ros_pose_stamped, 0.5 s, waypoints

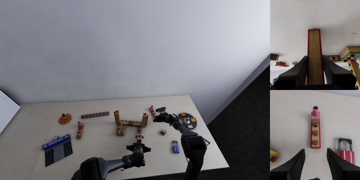R 482 -242 78, 59 19 -79, 31 -95 0, 45. L 248 -52 83, 59 -9 -80, 13 99 -1, 31. Camera -40 7 971, 69 -4 -72, -3 -100 2
right_pose: {position: {x: 0.4823, y: -0.2419, z: 0.0777}, orientation: {x: -0.933, y: -0.151, z: -0.323, w: 0.052}}
right_gripper: {position: 0.0454}
left_pose: {position: {x: 0.2482, y: -0.0518, z: 0.0828}, orientation: {x: 0.060, y: 0.948, z: -0.028, w: 0.312}}
left_gripper: {position: 0.0312}

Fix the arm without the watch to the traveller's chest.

right_pose: {position: {x: 0.4923, y: -0.2402, z: 0.0557}, orientation: {x: -0.936, y: -0.142, z: -0.317, w: 0.055}}
right_gripper: {position: 0.0469}
left_pose: {position: {x: 0.2540, y: -0.0580, z: 0.0948}, orientation: {x: 0.061, y: 0.944, z: -0.039, w: 0.323}}
left_gripper: {position: 0.0182}
